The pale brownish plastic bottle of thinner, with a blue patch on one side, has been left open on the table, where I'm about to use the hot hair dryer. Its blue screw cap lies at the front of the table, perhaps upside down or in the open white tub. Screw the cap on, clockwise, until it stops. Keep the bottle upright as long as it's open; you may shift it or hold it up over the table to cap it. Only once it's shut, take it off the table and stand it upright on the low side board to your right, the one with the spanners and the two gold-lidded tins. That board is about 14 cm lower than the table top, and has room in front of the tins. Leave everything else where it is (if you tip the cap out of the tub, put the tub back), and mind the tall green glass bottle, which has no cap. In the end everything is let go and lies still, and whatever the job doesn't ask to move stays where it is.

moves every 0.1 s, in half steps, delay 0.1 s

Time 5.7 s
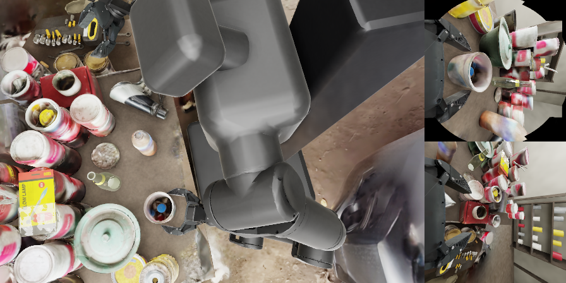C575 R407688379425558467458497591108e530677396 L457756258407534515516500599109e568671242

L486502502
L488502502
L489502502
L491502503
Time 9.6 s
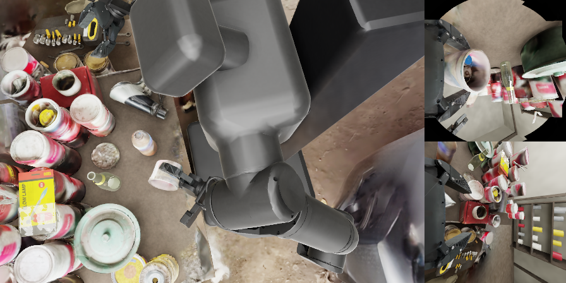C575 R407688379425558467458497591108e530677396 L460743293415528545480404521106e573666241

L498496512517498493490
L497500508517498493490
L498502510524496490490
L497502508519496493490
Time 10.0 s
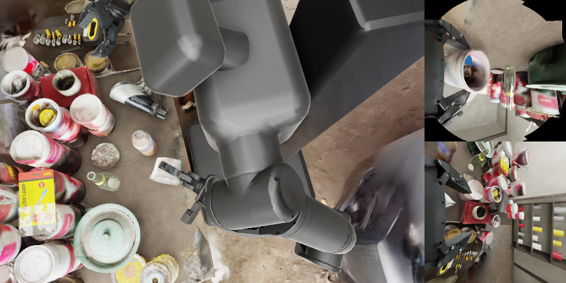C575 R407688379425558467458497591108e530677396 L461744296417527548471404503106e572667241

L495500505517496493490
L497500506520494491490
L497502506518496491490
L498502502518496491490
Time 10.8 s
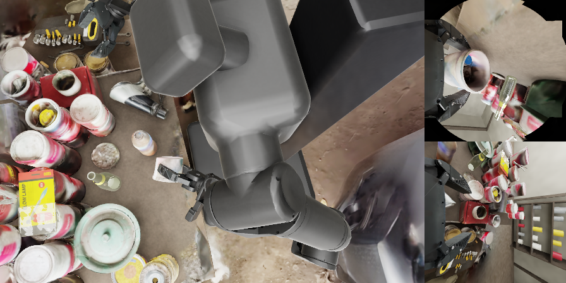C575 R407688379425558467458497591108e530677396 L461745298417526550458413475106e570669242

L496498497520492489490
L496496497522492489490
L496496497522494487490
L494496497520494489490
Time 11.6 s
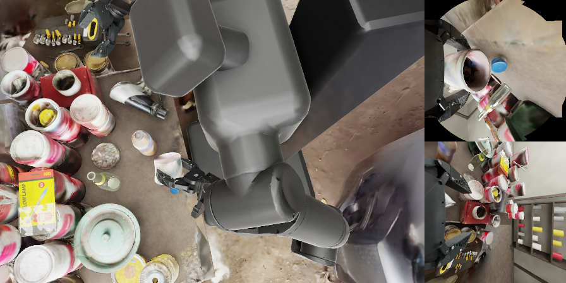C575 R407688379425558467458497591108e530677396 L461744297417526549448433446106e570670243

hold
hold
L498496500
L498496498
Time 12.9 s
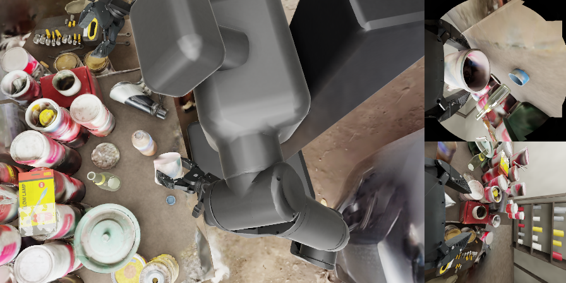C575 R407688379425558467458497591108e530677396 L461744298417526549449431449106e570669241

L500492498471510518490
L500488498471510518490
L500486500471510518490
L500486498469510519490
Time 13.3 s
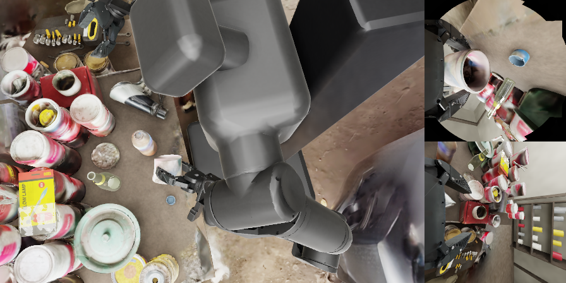C575 R407688379425558467458497591108e530677396 L461741297417526549457414473106e571667240

L499484494469508519490
L500486490469508519490
L500488488469510519490
L499492480469508517490
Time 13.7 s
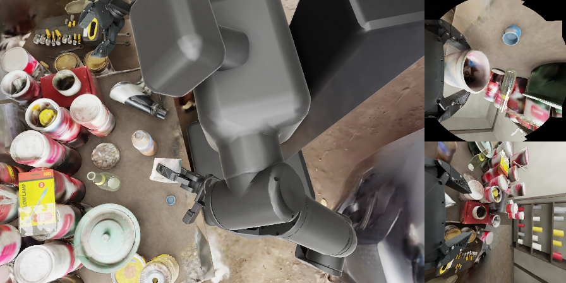C575 R407688379425558467458497591108e530677396 L461739295417526549467406494106e573666238

L499496471469506517490
L499500467467504517490
L500500464465504517490e510490502
L500500462467504517490
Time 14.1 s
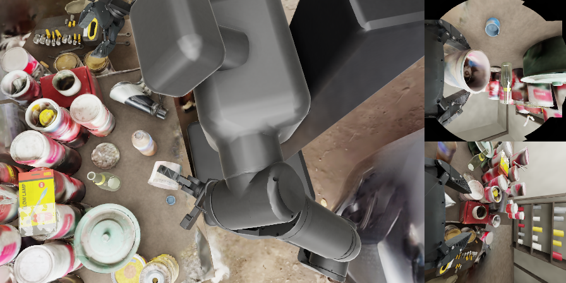C575 R407688379425558467458497591108e530677396 L461739288415527546481404521106e574664237

L497502457467502517490
L499504457465500515490
L501506456463500514490
L501508456464502512490
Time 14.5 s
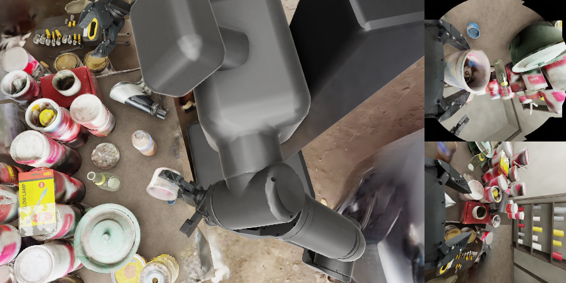C575 R407688379425558467458497591108e530677396 L460739281413528540491410542106e576662237

L499508455466502513490
L499510455464502512490
L501512458464502510490
L501512456464502510490
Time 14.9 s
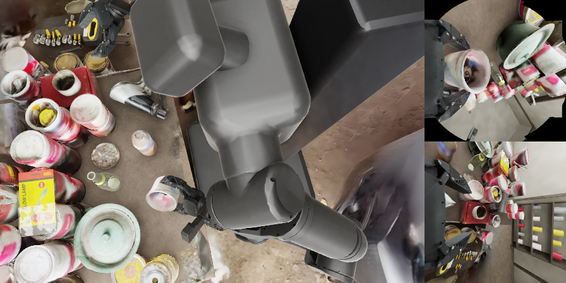C575 R407688379425558467458497591108e530677396 L460741272411530534500426567106e576662237

L499512455464502510490
L499512455464502510490
L497512455462502510490
L497514455462502508490e498506512
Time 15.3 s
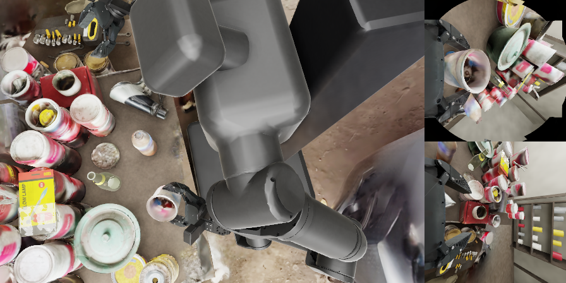C575 R407688379425558467458497591108e530677396 L460743263409532528507447584106e576662237

L497514457462504508490e498506512
L497514453462502508490
L497514453462502508490
L497516459463504506490
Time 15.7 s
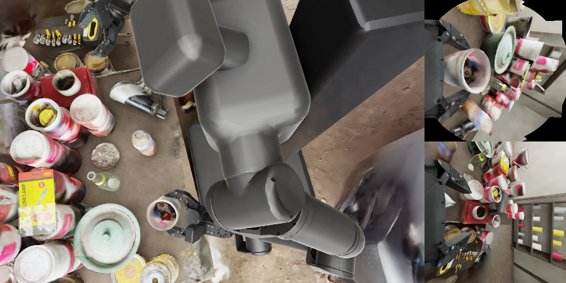C575 R407688379425558467458497591108e530677396 L460746255408533521512472595106e575664238

L497518459463504506490
L498524463465502506490
L498530465465502504490
L498534477477502502490
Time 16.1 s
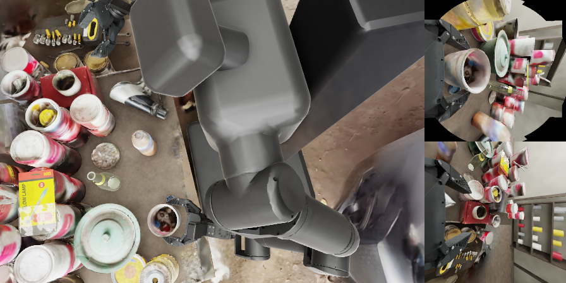C575 R407688379425558467458497591108e530677396 L460751249408535515515496599106e572667239

L496532485489500502490
L495526505
L495516521
L493506533
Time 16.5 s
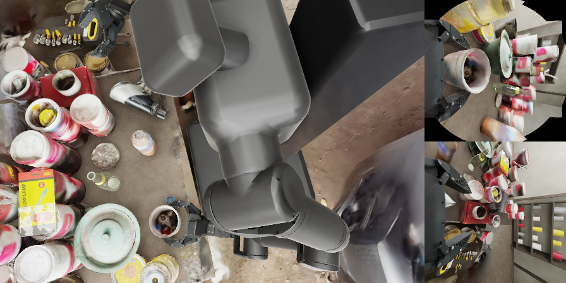C575 R407688379425558467458497591108e530677396 L459756250407535514515499599106e569669241

L492502537
L491500541
L490496539
L494496525
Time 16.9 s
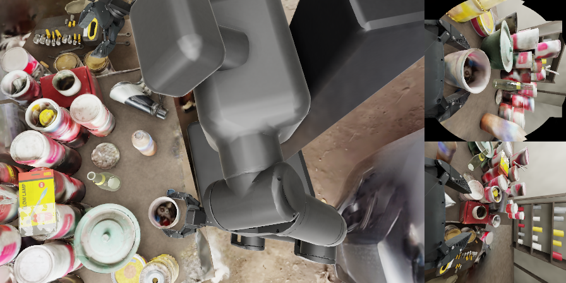C575 R407688379425558467458497591108e530677396 L458756258407535514515500599106e569671243

L493496519e494502489
L491498519e492504487
L491498521
L491498507
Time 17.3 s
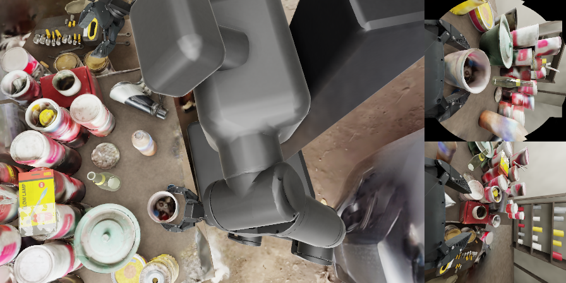C575 R407688379425558467458497591108e530677396 L457756261407535514515499599106e568671243

L488498496
L487498492
L487498492
L491498492e490502484
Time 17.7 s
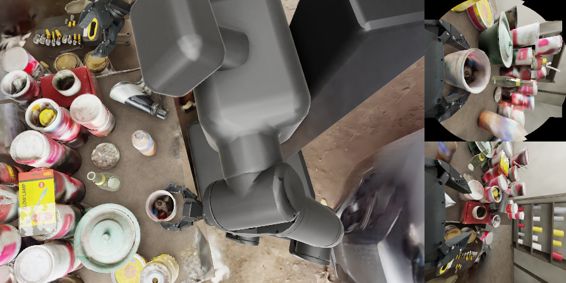C575 R407688379425558467458497591108e530677396 L455756260407535514515499599106e567672242

L493500493e490502484
L494504497
L496504497
L498502498
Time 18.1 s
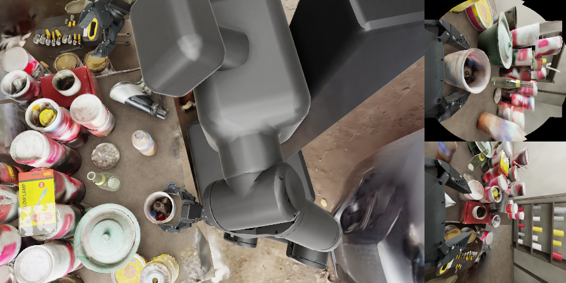C575 R407688379425558467458497591108e530677396 L454756260407535514515500599106e566672241

hold
hold
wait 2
L500502500498500500514
hold
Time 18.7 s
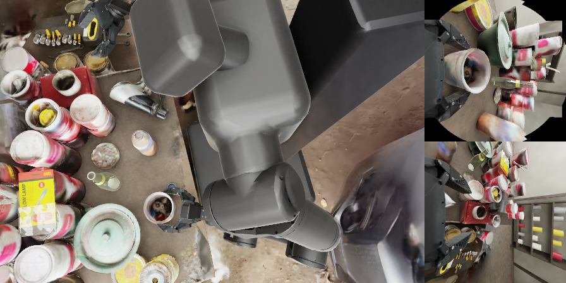C575 R407688379425558467458497591108e530677396 L454756260407534514515500599106e566672241

hold
hold
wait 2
L509498497
L515496496
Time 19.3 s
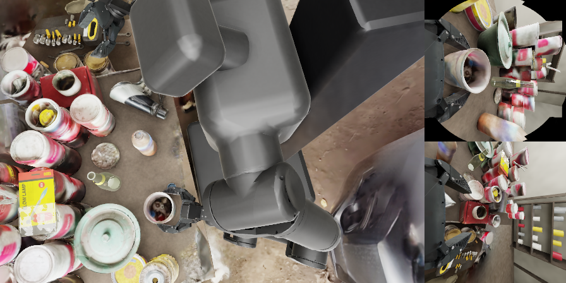C575 R407688379425558467458497591108e530677396 L455757260407535514515500599108e567671240

L537486494500502498500
L554476491501502496500
L567474488499502492500
Re503492517 L568472491498504489500
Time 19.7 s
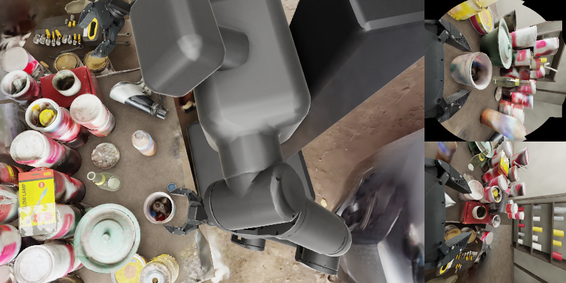C575 R407688379425558467458497591108e530677396 L464753258409538515516500599108e572665237

Re505490521 L556474493498504489500
R501500506 L547474499496510485488
L544470505495518483488
R503500492499496504500 L532470513491524480482
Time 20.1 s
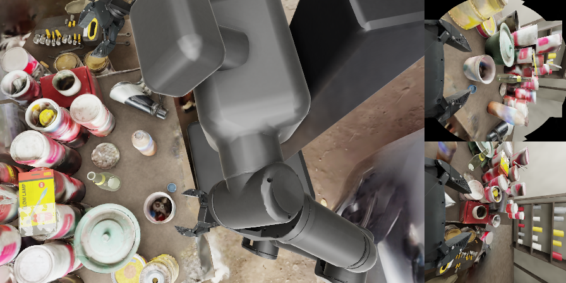C575 R407688380425558467458497591108e532675397 L474748258414547520524501597100e579654229

R507500485501494508500 L523474522491528478487
R517504481502490511494 L514470525491530480484
R521504473502486514494e568454519 L515472523491532480489
R525506472502486514491e569446527 L514472525491532478485
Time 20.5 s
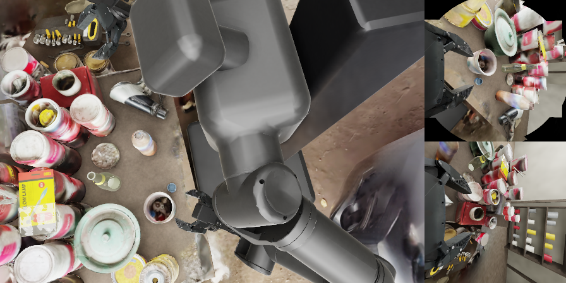C575 R408686375422550462451491587105e539672397 L479744262429562533544503590082e578643216

R528510474504486513494 L513470522491530478490e477466452
R527508470502484514493 L510470524491530482489e474476459
R525506470502484514495e540452527 L506474523489530482493
R523506471502486514494e530450537 L498482522486530484493
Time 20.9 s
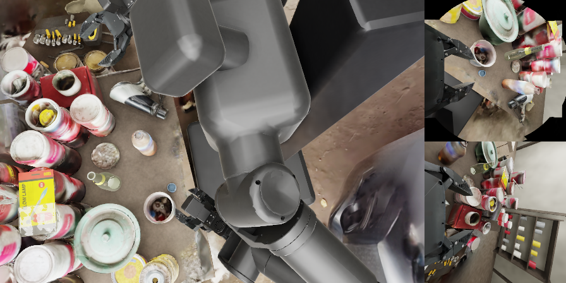C575 R412686369421541455444481580097e549663400 L482741266449576541563500578069e571639206

R523506469502486514500 L486482522485532490500
R523506471502486514494 L484488524483532491495
R521502473499486516500e510468528 L480490523481532493500
R521500473499486516494e502470535 L478490525483532493500
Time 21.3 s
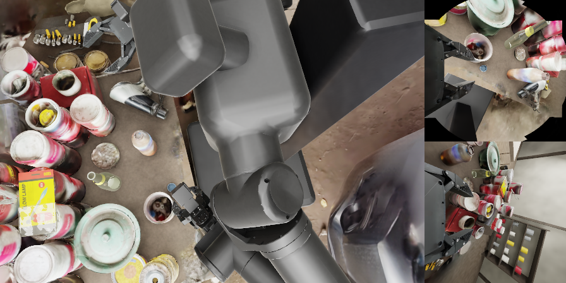C575 R417686362423531445437470571091e553657405 L481740269467586539580503560063e557644199

R523504473502486514495 L476490524483534491500
R518500475499488516494 L476490524483532493495
R516498476499488516495 L474490524483532493495
R516496476499486516494e488492522 L479492527483534491494
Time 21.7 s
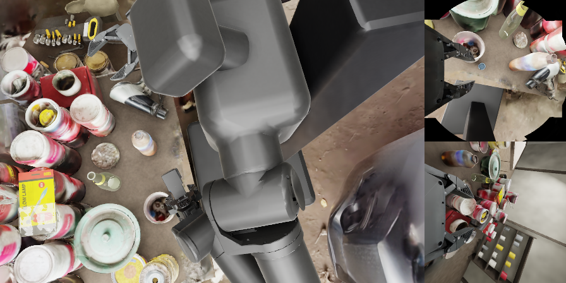C575 R421686356426525438434461564086e553655408 L479740272481592533591503542059e542653198

R514492476499486518495e484494526 L477492527483534493500
R514496476499488518494 L478492525483532493500
R514494476499488518495 L480496521481532493500
R514492478499488518494 L477504515481534495500
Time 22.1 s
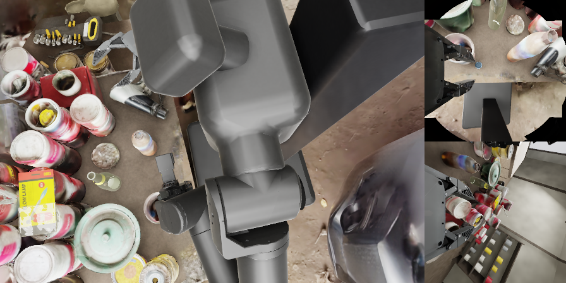C575 R426686349432516429432449554079e550655410 L475739277496597523599500517056e517659201

R511490480499488518500 L476510508480536497500
R512490478499488518494 L474518500478534500500
R510488477499488518495 L474522500479534503500e412492528
R507488483498490514495 L480526497482530501500e439494525
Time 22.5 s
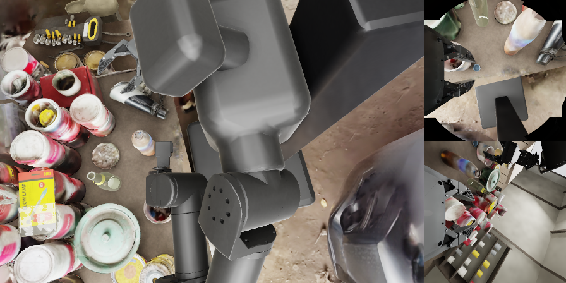C575 R430686342438510422434440545073e547658411 L470742278500600509600501493056e498659205

R504488490496492512500 L486528496486522500500
R501488494496494510500 L490524496490518500500
R498488498497498508500 L492516497492514501500
R496488501497500506500 L496514497494508499500
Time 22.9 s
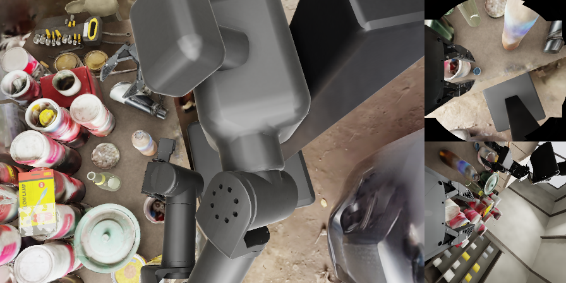C575 R432686340443507418435435540071e545660411 L468747278500600502598500482056e491658209

R495488503 L498512498498506500500
R495488503495502503500 L500512498498506500500
R495486503495500503500 L499512496
R493486505495502503500 L498512498498504500500e510510502
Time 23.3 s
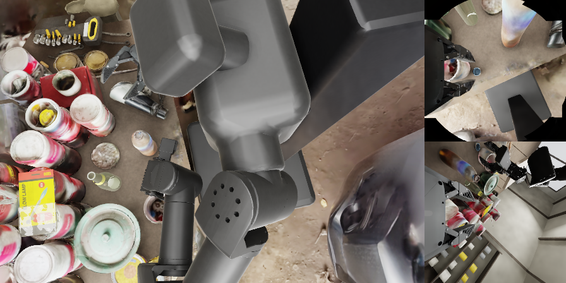C575 R433686339444507418436434539071e544660411 L467749277500600500598500478056e490659210

R493486505495502503500 L498510498498506500500e512510502
R493488505493502503500 L504508499
R493488507494502501500 L502504498
R492488509
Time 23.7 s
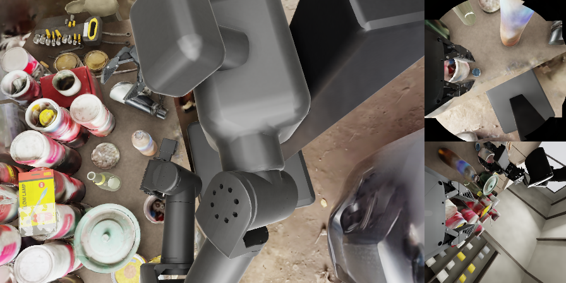C575 R433686338444506417436434538071e543661411 L468750277500600500597500476056e491659210

R492488509
R492488509
R495492507
R497496506
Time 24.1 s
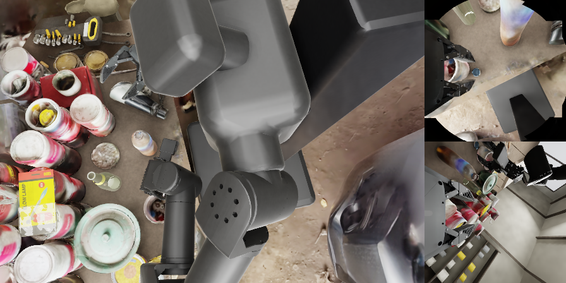C575 R432685339444504418436434540071e543660411 L468750277501600500597499476056e491659210

R497498504
hold
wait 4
L502504500
L502508500
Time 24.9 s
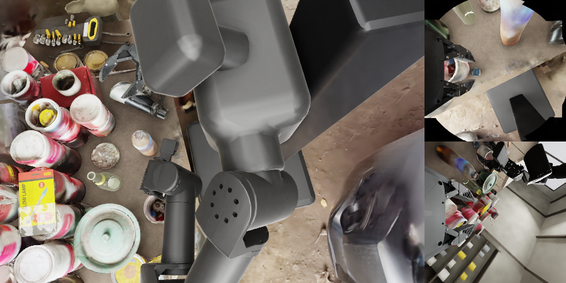C575 R432685339443504418436434541071e543660412 L468751277501600500597499476056e491660210

L502508500
L500510500
L502510500
L504512501
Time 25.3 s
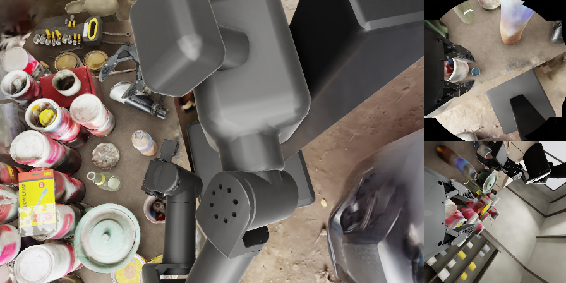C575 R432685339443504418436434541071e543660412 L468752277500600500597500476056e493661210

L502510502e516512503
L502508500e518512503
L506510501
L504512499
